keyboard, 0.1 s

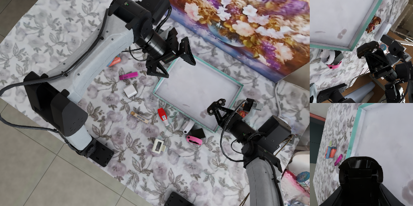R 216 647 107, -52 43 74, 58 81 -7, 35. L 68 538 216, 67 67 -32, 74 -66 14, 98. Camera 769, -1 98 19, 100 1 0

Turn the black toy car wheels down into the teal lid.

R> a6 r5 w4 i3 j2 x35 L> d7 f3 s3 k3
